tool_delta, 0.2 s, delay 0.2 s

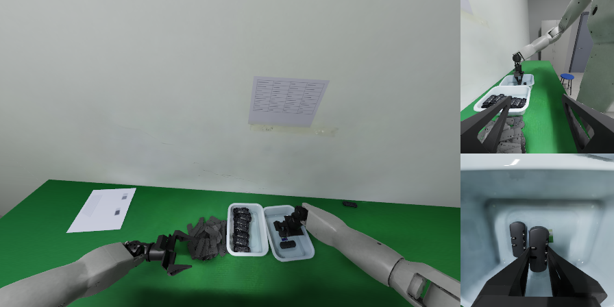R 330 884 371, -13 99 -1, -11 0 99, 30. L -136 665 206, 100 -1 0, 0 0 -100, 89. Base. Camera 942, 1 65 76, 100 -2 0

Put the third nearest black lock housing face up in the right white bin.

R497501520500500500493 L500500500500500500501 B500500500
